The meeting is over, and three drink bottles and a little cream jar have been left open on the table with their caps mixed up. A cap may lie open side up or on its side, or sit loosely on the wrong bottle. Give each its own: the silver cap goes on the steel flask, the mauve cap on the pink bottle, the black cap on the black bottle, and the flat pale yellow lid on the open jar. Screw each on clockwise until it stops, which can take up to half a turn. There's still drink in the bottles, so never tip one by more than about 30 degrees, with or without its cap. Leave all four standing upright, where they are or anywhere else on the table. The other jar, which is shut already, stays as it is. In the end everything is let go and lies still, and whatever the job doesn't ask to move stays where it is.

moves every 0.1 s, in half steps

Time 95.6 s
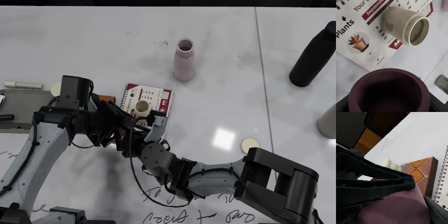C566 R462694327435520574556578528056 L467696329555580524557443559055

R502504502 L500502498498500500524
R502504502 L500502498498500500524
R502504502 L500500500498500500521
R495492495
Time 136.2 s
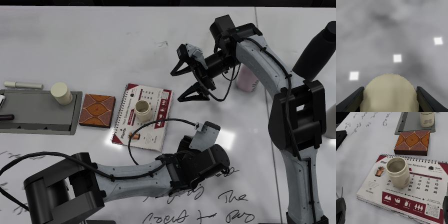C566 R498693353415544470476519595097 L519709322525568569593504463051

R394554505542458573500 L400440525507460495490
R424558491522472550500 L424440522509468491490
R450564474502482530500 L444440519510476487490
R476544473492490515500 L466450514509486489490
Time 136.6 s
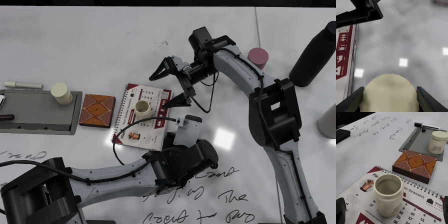C566 R486700352412530462460499592097 L508703324517566574597502476051

R490532481489496509500 L477462511507490491490
R496526488489498505500 L487468508505494493490
R498526488488498504500 L491472507505496495490
R499520490488498504500 L491472507505496495490
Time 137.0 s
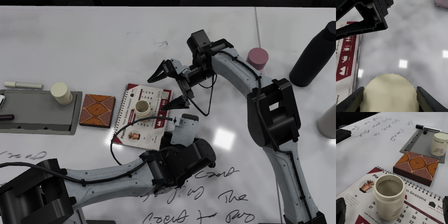C566 R486702352412528462459497591097 L507702325516565574598501478051

R499520490486498504500 L491470507505496495490
R499520490488498502500 L493474505505498495490
R501522492490498499500 L495480505
R501514492494498499500 L498492502
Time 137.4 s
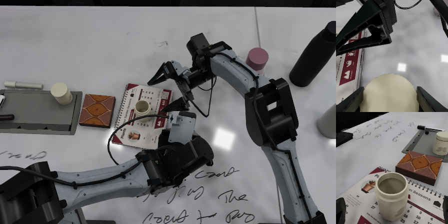C566 R486704351412526460459501591097 L507699325517563576598498480051

R499502494
R498494498
R498492500 L500504500
R498494502
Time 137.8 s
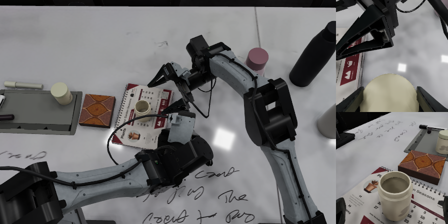C566 R486704350412525459458503591097 L506699325517563576598499480051

R498494502
R500498502
hold
hold
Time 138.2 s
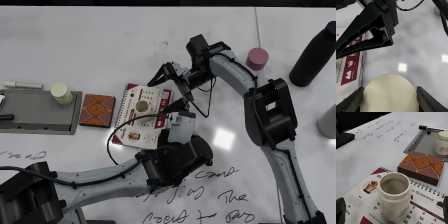C566 R485704350412525459458502591097 L506699325516563576598499480051

R479506511511502505500
R458514521519504510500
R447526513517504508500
R446522505513502506500
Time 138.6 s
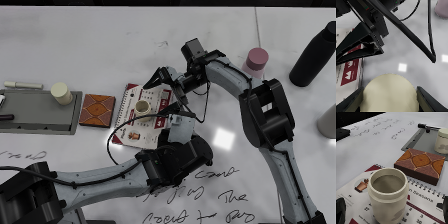C566 R481710350412525460458499591097 L506699325517563576598499480051

R451518498511502505500
R459522497506504501500
R471530494502504498500
R475528495500506498500
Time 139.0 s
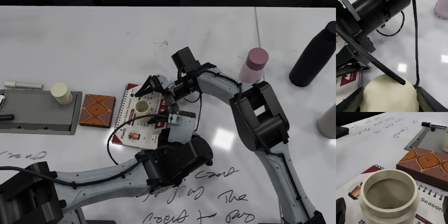C566 R475715347412523458457499590097 L506698326517563576598499480051

R483526496499504496500
R493530493495504493500
R496518501497504494500
R500518502499504494500
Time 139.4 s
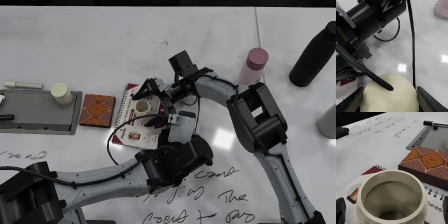C566 R473716345412523458457501590097 L506698326517563576598499480051

R502518502499504494500
R502518502499504494500
R502518502499504494500
R502518502499504494500
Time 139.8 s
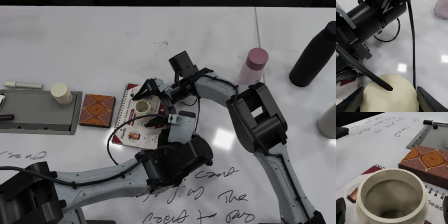C566 R473717345412523458457502590097 L506698326517563576598499480051

R500514502501504494460
R501510504501504496460
R499504504502502498460
R498500502502500500460
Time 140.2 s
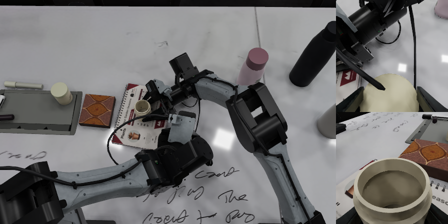C566 R473719345412526459459504591049 L506699326517563576598499479051

R498496502502500502460
R498496502502500502460
R498496502502500502460
hold
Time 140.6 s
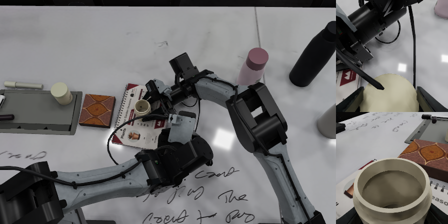C566 R473719345412526460459503591049 L506699325517563576598499479051

hold
hold
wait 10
L460504505499488508490
L421508510496476517490
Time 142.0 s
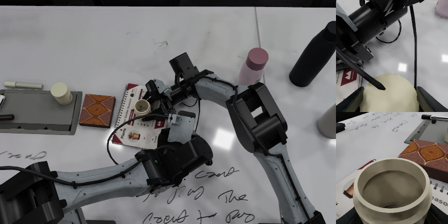C566 R473719346412526460459502591049 L505699326515564576598500481051

L386496523498462514490
L367478531503452508490
L371466533510452499490
L381468529514456496490
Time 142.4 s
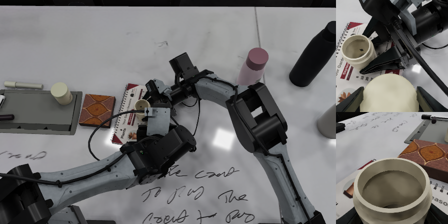C566 R473719346412526460459502591049 L487699331496564577600503502051

L408484518510468499490
L433492511506476501490
L462490505504486499490
L480486501504492499490
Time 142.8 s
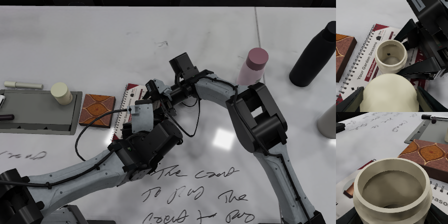C566 R473719346412526460459502591049 L478699334488563577599503513051

L486484500504494499490
L488484498504496499490
L488484498506496499490
L490484499506496499490
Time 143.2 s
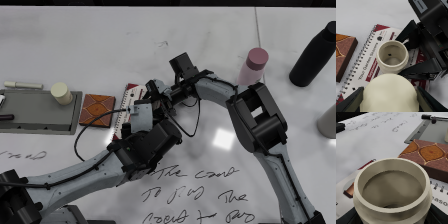C566 R473719346412526460459502591049 L477698334488563577599503513051

L490488499
L494494501
L496498499
hold
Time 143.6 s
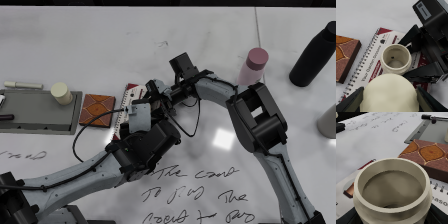C566 R473719346412526460459502591049 L476697334487561578599503515051

hold
hold
hold
hold
L506496515506500499506
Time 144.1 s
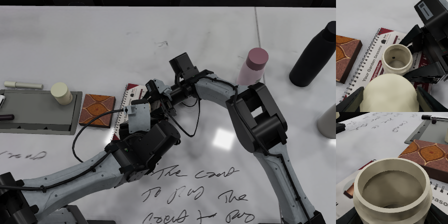C566 R473719346412525460459502591049 L476697334486561578599503515051

L512492531514502496500
L511494541518502498500
L510500543518502500500
L512504543516502502500
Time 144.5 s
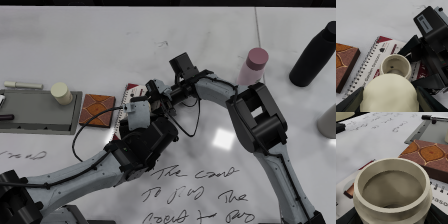C566 R473719346412525460459502591049 L476697338487556582599500516051

L511504541516502502500
L511502541516502502500
L509500541516502502500
L509500541516502502500
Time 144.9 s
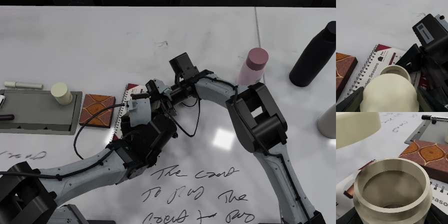C566 R473719346412525460459502591049 L476698342486551585599501516051

L509500539516502500500
L506508533510502503500
L503516526507502505500
L505514520505502505500
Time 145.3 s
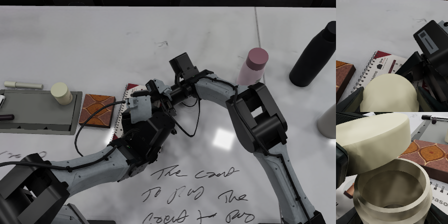C566 R473719346412525460459502591049 L476700346485547587599502517051

L504510514
L505502511
L505500509
L505502507
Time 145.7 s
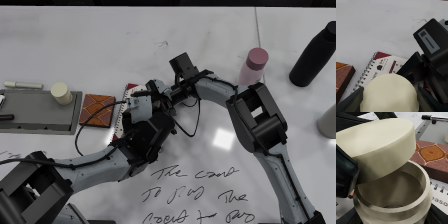C566 R473719346412525460459502591049 L476700346485546587599502516051

L505504507
L505504507
L503504506
hold
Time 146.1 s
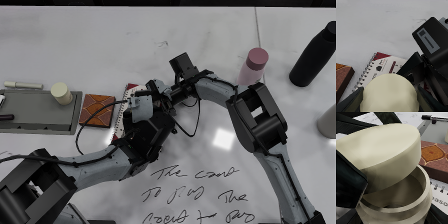C566 R473719346412525460459502591049 L476701347484546588599503516051

hold
hold
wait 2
L506500501501500496500
L509500505505500493500
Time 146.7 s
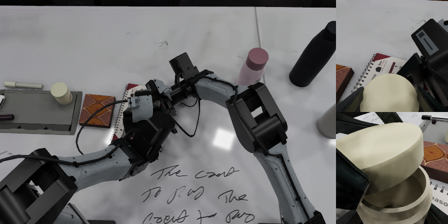C566 R473719346412525460459502591049 L476701348485545588599503516051

L508508503503502494500
L508516501500504498500
L504516503
L503514506
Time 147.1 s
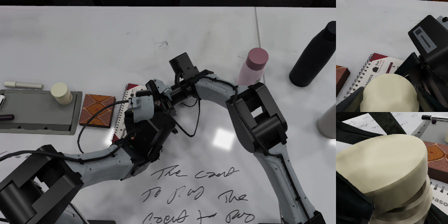C566 R473719346412525460459503591049 L477702348485545588599502516051

L497514506496502501500
L495518507494502501500
L494524501488502502500
L496528497484502504500
